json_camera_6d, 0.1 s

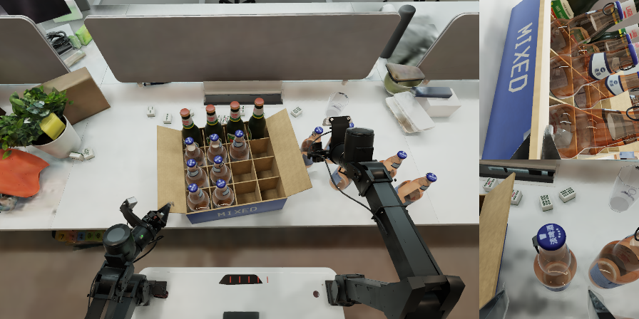R 273 -49 789, -11 -35 93, 99 -13 7, 61. L -222 148 767, 40 -55 73, 56 -48 -67, 4. Camera 896, 0 -48 -87
{"right": {"position": [0.273, -0.049, 0.789], "rotation": [-0.095, -0.928, -0.361, 0.990, -0.127, 0.067], "gripper": 0.061}, "left": {"position": [-0.222, 0.148, 0.767], "rotation": [-0.724, -0.679, -0.119, 0.561, -0.480, -0.674], "gripper": 0.004}}

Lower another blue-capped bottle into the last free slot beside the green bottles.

{"right": {"position": [0.272, -0.051, 0.793], "rotation": [-0.094, -0.928, -0.360, 0.989, -0.128, 0.070], "gripper": 0.062}, "left": {"position": [-0.222, 0.148, 0.767], "rotation": [-0.724, -0.680, -0.118, 0.561, -0.481, -0.674], "gripper": 0.000}}
